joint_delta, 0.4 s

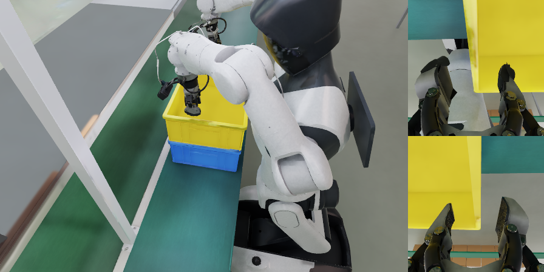R joints 76 -59 -106 -74 61 -20 83, 349 -526 390, -16 0 -99, 0 -100 0, 59. L joints 120 104 -134 -69 -92 44 -73, 350 -74 392, -15 0 -99, -1 -100 1, 60. Camera 176 645 1042, 13 -66 -74, -98 -19 0

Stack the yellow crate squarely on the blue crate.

done
